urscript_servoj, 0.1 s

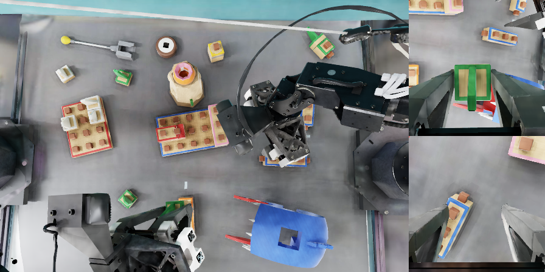R joints -21 -1 27 21 62 -54, 56 -138 124, -28 16 -95, 89 41 -19, 47. L joints -26 5 -3 41 65 -136, -74 19 273, 50 -42 -76, 11 -84 53, 30. Camera -13 -23 721, 12 0 -99, 2 -100 0
servoj([-0.3620, -0.0202, 0.4793, 0.3717, 1.0855, -0.9367]) # right
rq_move(74) # right
servoj([-0.4530, 0.0946, -0.0520, 0.7181, 1.1387, -2.3811]) # left
rq_move(138) # left

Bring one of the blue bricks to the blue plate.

servoj([-0.3225, -0.1142, 0.5997, 0.2395, 1.0391, -0.7007]) # right
rq_move(71) # right
servoj([-0.4040, 0.0249, 0.0347, 0.7725, 1.0541, -2.4063]) # left
rq_move(255) # left
